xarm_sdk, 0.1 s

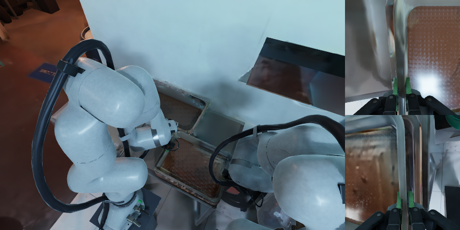R 306 -125 130, 16 37 -91, -1 -92 -38, 12. L 309 220 126, 2 -18 -98, 0 -98 18, 13. Camera -90 -27 1066, 53 28 -80, 46 -89 0
right.set_servo_cartesian([305.7, -125.2, 130.2, -157.4, -8.2, -4.0])
right.set_gripper_position(116)
left.set_servo_cartesian([308.7, 219.6, 125.9, 169.7, -1.3, 0.0])
left.set_gripper_position(124)

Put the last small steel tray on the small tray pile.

right.set_servo_cartesian([305.3, -125.2, 114.0, -157.8, -2.7, -4.0])
right.set_gripper_position(4)
left.set_servo_cartesian([306.7, 218.3, 108.7, 169.1, 4.5, 0.3])
left.set_gripper_position(2)
